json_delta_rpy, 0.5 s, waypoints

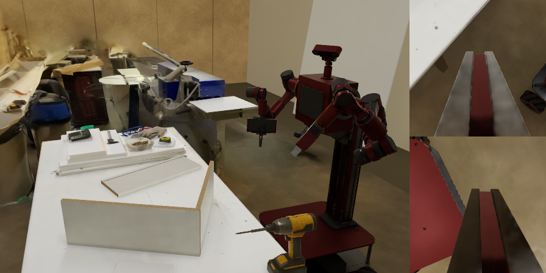R 440 22 127, 9 17 -98, 90 -43 0, 0. L 583 594 324, 31 -46 -83, -75 -66 8, 0. Base. Head 28 45. Camera 1319 1723 865, -29 -89 -34, -95 31 0

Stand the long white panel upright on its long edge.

{"right": {"position": {"x": -0.1, "y": 0.1, "z": 0.0}}, "left": {"position": {"x": -0.1, "y": 0.0, "z": -0.1}, "rotation": {"roll": 0.0, "pitch": 0.1, "yaw": 0.0}}, "base": {"forward": 21.2, "left": 11.7, "turn_left": -2.2}}
